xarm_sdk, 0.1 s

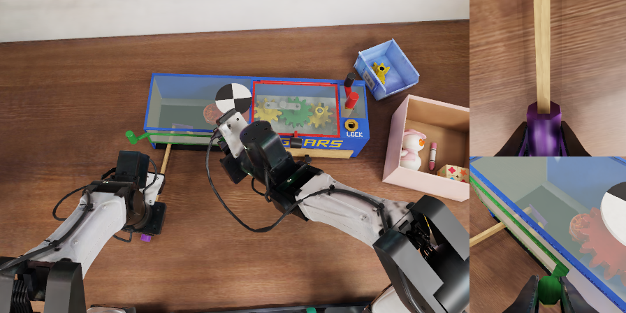R 365 38 125, 63 53 -57, 64 -77 0, 16. L 225 217 27, 6 -2 -100, -21 -98 0, 20. Camera 28 23 885, 37 -1 -93, -5 -100 -1
right.set_servo_cartesian([365.5, 37.7, 124.9, -179.6, -54.9, 39.6])
right.set_gripper_position(137)
left.set_servo_cartesian([225.4, 216.6, 27.4, 179.8, -3.4, -12.1])
left.set_gripper_position(168)

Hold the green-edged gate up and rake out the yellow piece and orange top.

right.set_servo_cartesian([365.5, 37.7, 124.7, -179.6, -54.9, 39.6])
right.set_gripper_position(94)
left.set_servo_cartesian([191.2, 232.2, 23.8, 178.3, -3.6, -17.9])
left.set_gripper_position(67)
